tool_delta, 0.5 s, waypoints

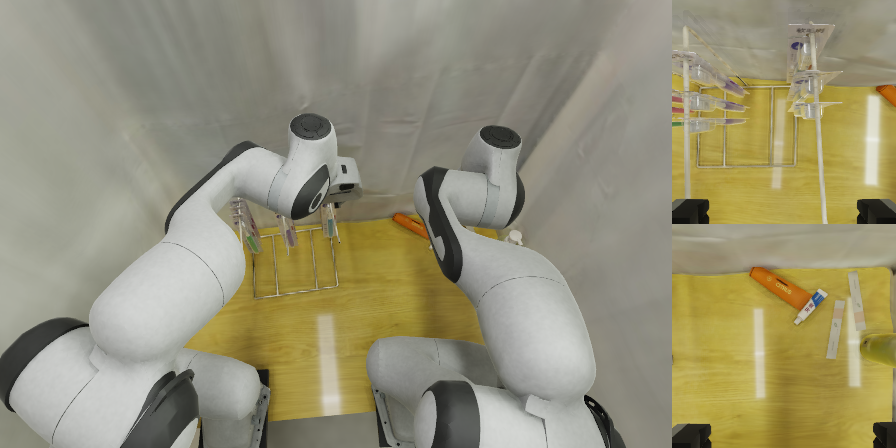R 283 779 435, 1 100 -2, 100 0 8, 78. L -45 752 455, 0 100 5, 99 0 15, 74. Camera 1126, 0 88 48, 100 1 0

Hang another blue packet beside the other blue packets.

done
